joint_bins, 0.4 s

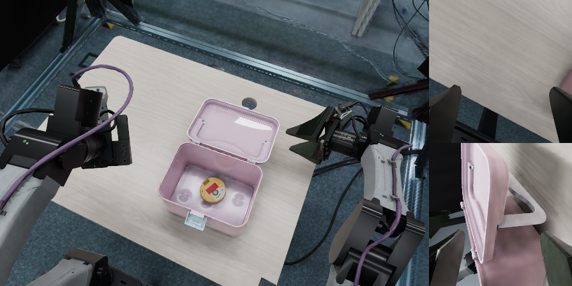R joints 0 143 118 -42 -70 22, 497 -71 106, 15 94 -32, -1 -32 -95, 71. L joints 10 63 64 -59 -12 -15, 235 300 191, 47 29 -83, 49 -87 -3, 82. Camera 68 -39 801, 42 19 -88, 41 -91 0

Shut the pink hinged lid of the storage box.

128 127 129 127 128 128 209 128 129 129 127 128 128 241
